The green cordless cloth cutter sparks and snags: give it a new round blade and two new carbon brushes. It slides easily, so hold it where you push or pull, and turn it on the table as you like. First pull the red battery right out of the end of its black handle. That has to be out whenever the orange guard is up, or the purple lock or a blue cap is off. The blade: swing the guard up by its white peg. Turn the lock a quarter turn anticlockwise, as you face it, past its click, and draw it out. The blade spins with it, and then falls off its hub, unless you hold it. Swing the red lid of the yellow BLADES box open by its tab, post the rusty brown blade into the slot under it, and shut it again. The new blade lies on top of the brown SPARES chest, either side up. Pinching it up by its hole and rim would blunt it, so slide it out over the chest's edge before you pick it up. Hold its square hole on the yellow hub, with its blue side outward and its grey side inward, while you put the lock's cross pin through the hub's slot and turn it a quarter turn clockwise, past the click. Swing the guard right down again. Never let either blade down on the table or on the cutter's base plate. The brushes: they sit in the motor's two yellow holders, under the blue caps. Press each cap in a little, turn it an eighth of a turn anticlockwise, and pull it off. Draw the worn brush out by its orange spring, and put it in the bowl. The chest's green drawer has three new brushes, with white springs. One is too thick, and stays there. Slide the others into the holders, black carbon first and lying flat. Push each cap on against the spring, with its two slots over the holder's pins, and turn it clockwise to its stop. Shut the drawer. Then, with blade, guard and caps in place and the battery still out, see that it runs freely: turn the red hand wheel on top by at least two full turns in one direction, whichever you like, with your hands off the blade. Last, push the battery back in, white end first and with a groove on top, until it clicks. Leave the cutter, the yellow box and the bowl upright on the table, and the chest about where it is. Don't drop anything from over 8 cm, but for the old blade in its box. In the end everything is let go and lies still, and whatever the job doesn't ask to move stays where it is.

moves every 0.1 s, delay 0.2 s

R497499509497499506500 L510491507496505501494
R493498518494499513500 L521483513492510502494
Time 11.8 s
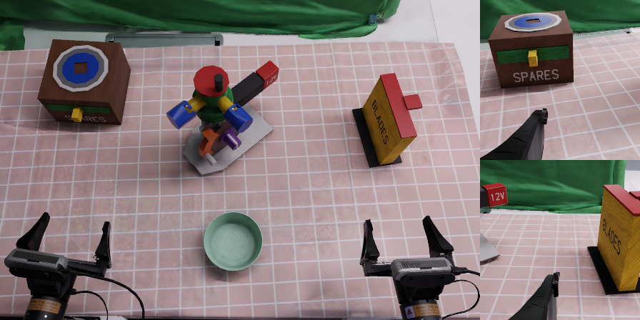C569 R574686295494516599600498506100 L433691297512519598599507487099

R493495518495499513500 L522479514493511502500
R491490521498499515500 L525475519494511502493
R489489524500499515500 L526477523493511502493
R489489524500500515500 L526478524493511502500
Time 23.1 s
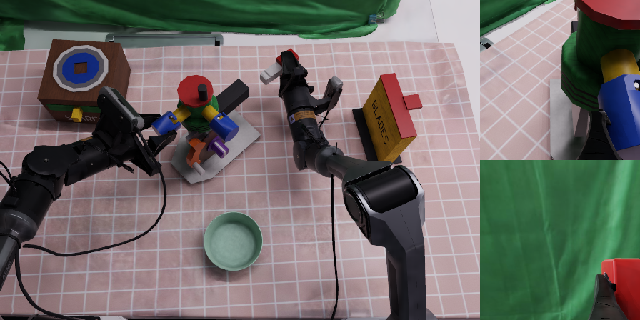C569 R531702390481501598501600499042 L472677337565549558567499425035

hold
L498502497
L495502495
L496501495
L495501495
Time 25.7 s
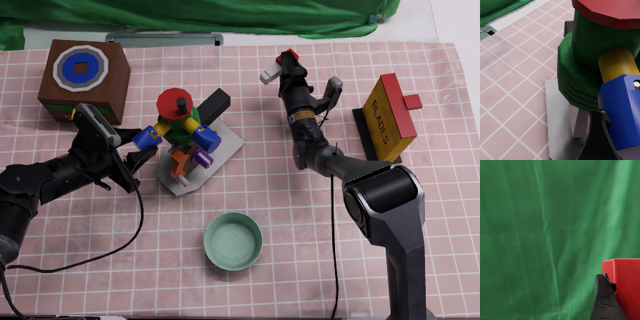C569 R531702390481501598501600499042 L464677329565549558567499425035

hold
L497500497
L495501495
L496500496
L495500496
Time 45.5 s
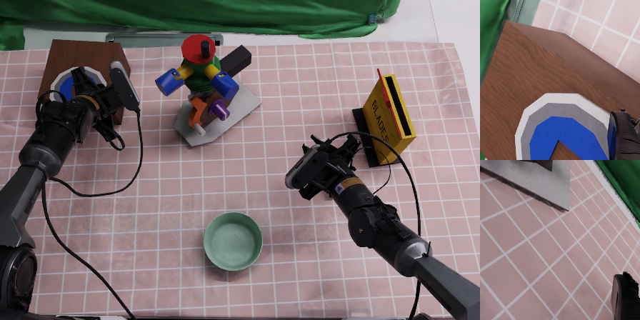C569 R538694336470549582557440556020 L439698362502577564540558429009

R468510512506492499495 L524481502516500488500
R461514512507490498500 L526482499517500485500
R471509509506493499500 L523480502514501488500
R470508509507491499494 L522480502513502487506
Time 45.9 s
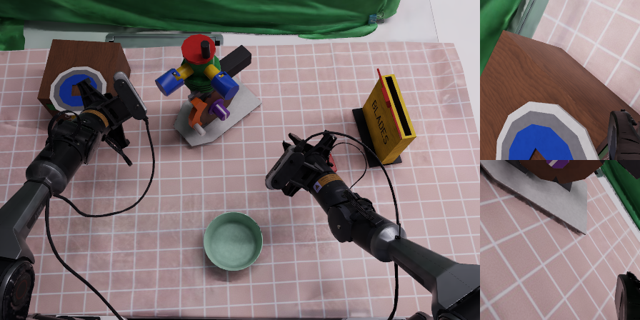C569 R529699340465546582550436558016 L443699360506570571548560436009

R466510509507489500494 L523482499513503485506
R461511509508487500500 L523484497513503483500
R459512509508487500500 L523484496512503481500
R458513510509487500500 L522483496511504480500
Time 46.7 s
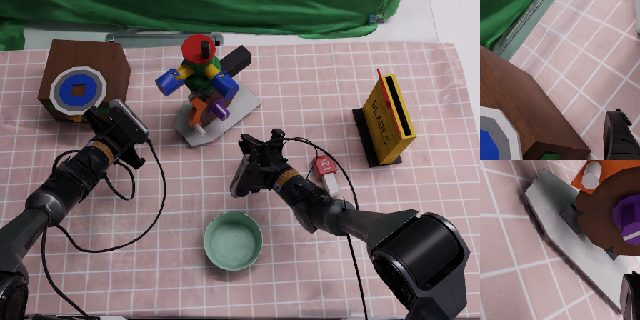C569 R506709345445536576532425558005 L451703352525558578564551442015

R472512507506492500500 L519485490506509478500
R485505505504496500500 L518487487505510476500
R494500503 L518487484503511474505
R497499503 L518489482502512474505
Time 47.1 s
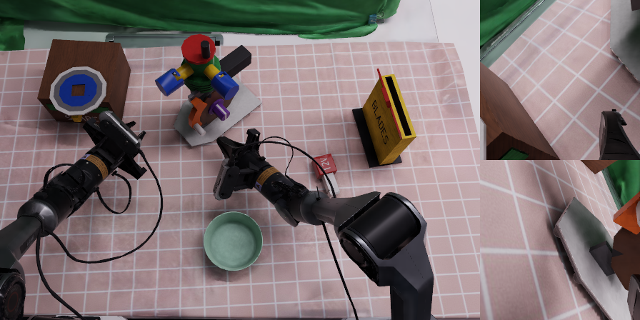C569 R495715347438531572525421556000 L453704348539550577570538440019

R498499503 L516487483501511475500
R498499503 L514485485501511478500
R499500502 L512484488501510481500
L510484490502508485500
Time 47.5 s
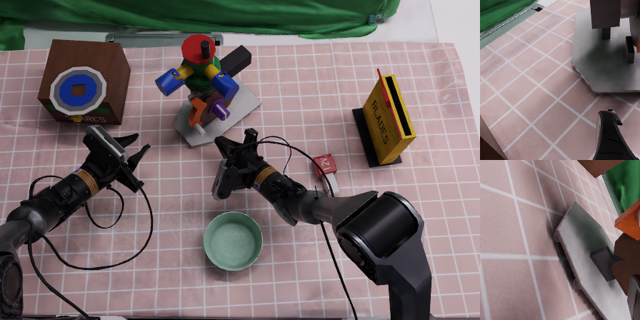C569 R494715347437530572524420555000 L456705341556540572572518433023

L509485492502507487500
L508485493502506488500
L507485494502506488500
L507485493502506488500
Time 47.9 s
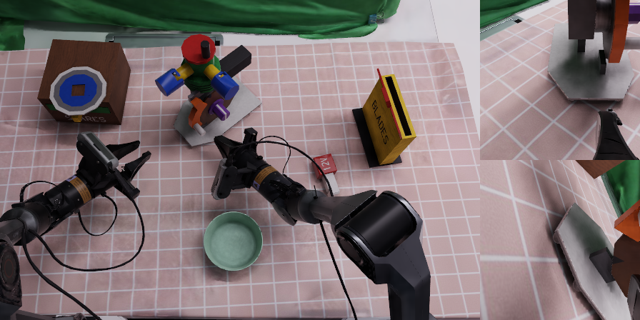C569 R494715348437529572525420554000 L457704337565533568570506429023

L507486495503506490500
L507486498503505493500
L506487501503504495500
L505488502503503497500
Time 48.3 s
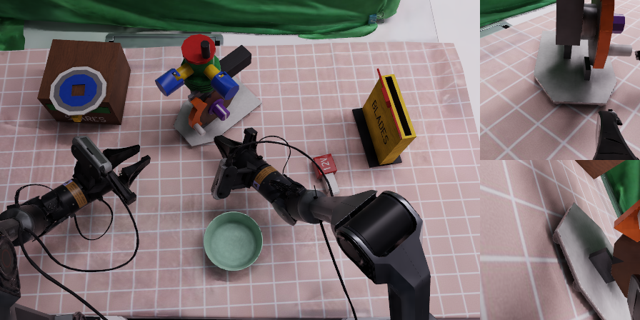C569 R494715348437529572525420554000 L457703334570528565568499427023

L505488503504502497500
L505487503504502497500
L504489503504502498500
L502491504503501498500
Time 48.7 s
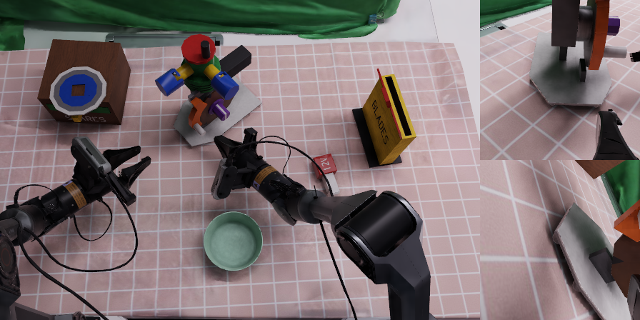C569 R494715348437529572525420554000 L458703334572527564567498426023

L501494503
L501497501
hold
hold
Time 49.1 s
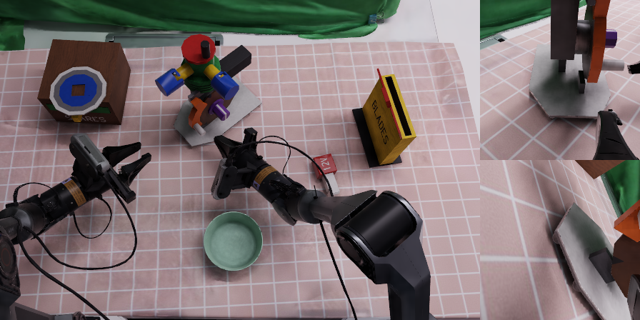C569 R494715348437529572525420554000 L458700335573524564567498425023

hold
R493500508
R486500516499501501500
R481500521
R480502521
R482501507493502506500
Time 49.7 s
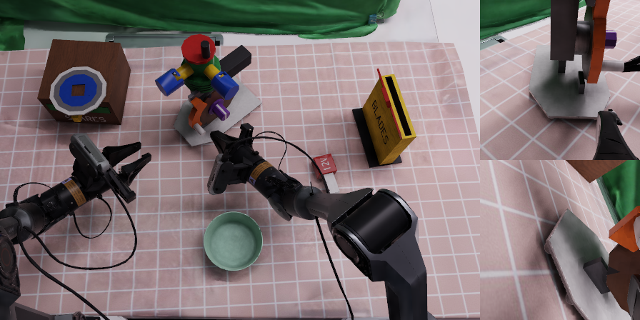C569 R491714351436528572525419553000 L458700335573524564566498425023

R482498494489504512500
R483497486485506517500
R482494484485506519500
R483491484485506519500
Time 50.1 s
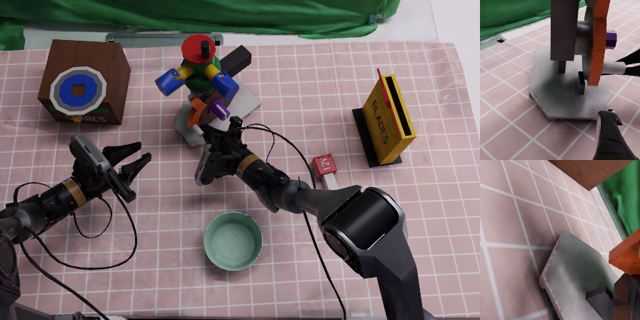C569 R485714354436527572532425557000 L458700335573524564567498425023

R484487485486505520500
R486484487486505520500
R486480488486505521500
R487477489486505521500
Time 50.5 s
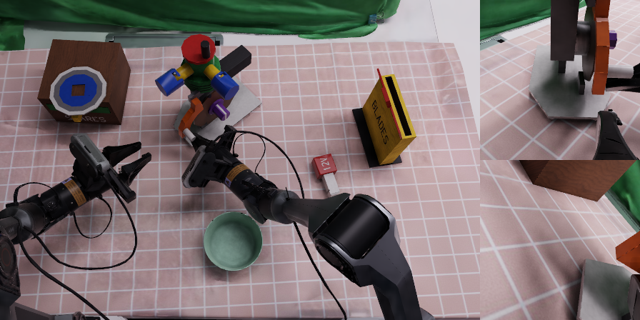C569 R479713349436527572550443565000 L458700335573524564567498425023

R488475489486506521500
R490473491486505521500
R491471492486505521500
R493470494486505522500
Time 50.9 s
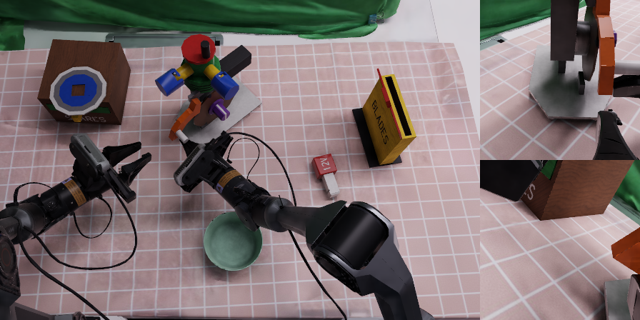C569 R475709345436525573564465568000 L458700335573524564567498425023

R494470495486505521500
R496469497486505521500
R497469498486505521500
R499469500486504521500
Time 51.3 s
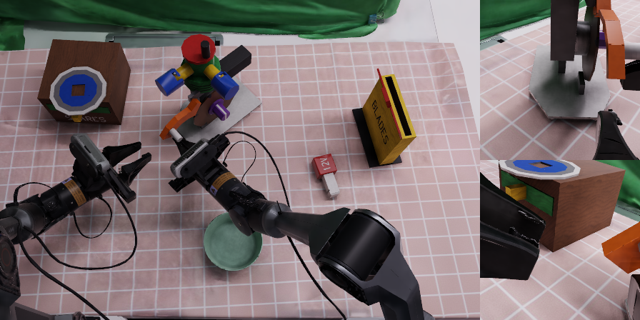C569 R472702342435522573573491568000 L458700335573524564567498425023

R500469500486504521500
R502470502486504521500
R504470504486504521500
R506471505486504521500
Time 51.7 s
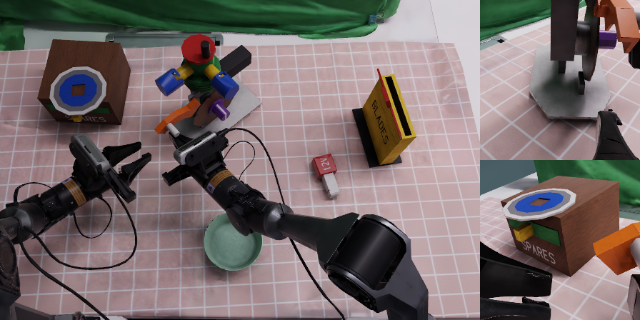C569 R472695342435519573576517563000 L458700335573524564567498425023

R508471506486504521500
R510472509487504521500
R512473511487503520500
R514476512487503520500
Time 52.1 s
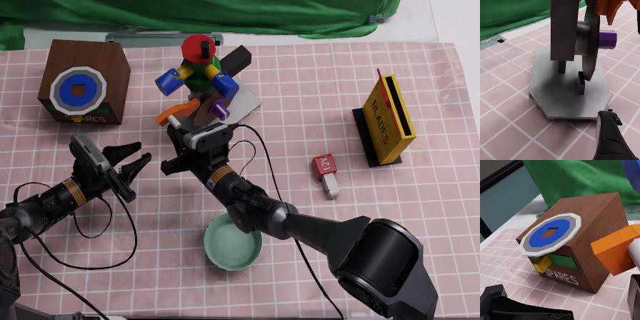C569 R472688342434516574572544554000 L458700335573524564567498425023

R515478513486503520500
R516480514486503519500
R517482515486503519500
R514488512490502512500
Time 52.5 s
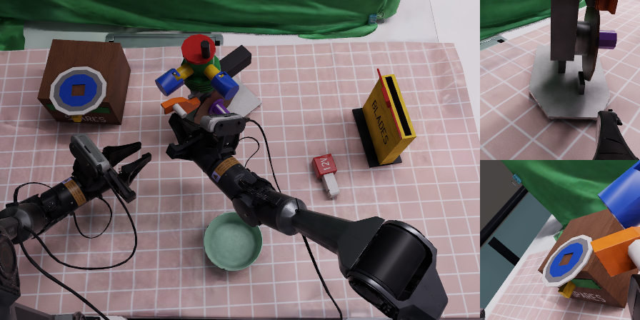C569 R474682344434512574561566544000 L458700335573524564567498425023

R510493508495502506500
R506496505
R505495503
R505496503
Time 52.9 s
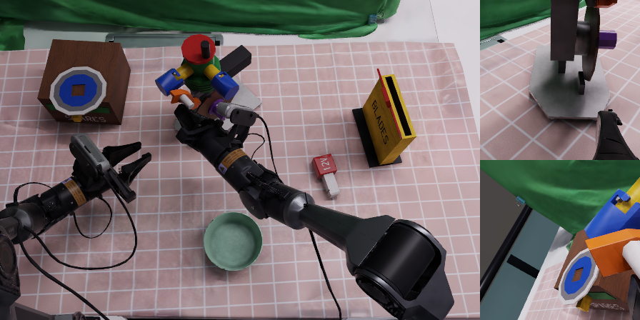C569 R477679347434510575552578535000 L458700335573524564567498425023

R504496503
R504496503
R503497502
R502497502
R501498501
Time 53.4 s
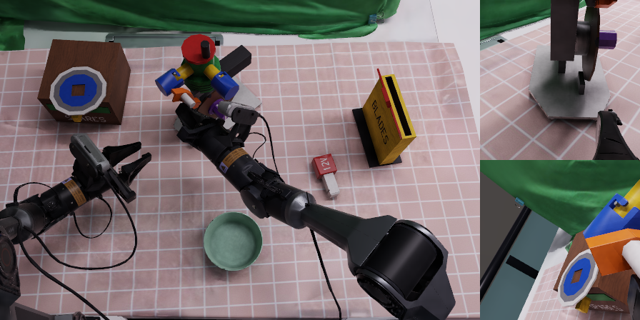C569 R478679348435511575552578535000 L458700335573524564567498425023

hold
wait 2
R508502490500499500514 L511503510
R516504480500499500506 L521506520500501501500
R517505478 L521507523
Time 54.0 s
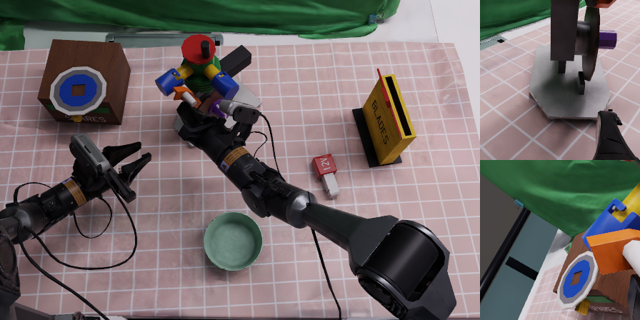C569 R479678348435510575552578534002 L459700335573524564566498425023

R519519483500498498500 L521509527
R520532489500496497508 L523510528
R519535493500495497508 L521510526
R519537501500494496515 L522510526501498501500
